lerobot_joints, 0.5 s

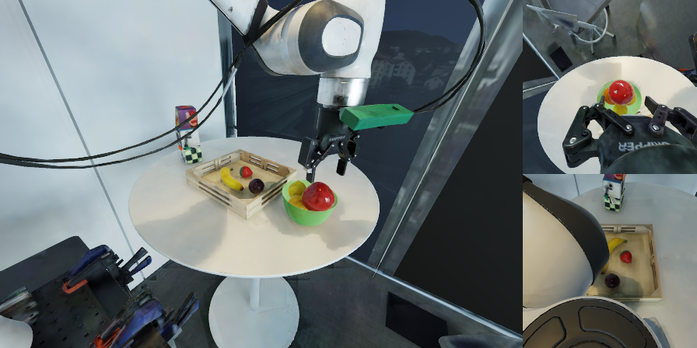R joints -22 24 -6 -99 1 123 -86, 578 -313 161, -2 -4 -100, -85 52 0, 88. Camera 155 -410 397, 72 48 -49, 57 -82 3
{"j1.pos": -22.2, "j2.pos": 24.1, "j3.pos": -6.2, "j4.pos": -99.4, "j5.pos": 0.6, "j6.pos": 123.3, "j7.pos": -86.4, "grip.pos": 100}

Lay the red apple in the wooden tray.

{"j1.pos": -22.8, "j2.pos": 24.8, "j3.pos": -6.0, "j4.pos": -98.4, "j5.pos": 3.3, "j6.pos": 122.9, "j7.pos": -89.3, "grip.pos": 100}
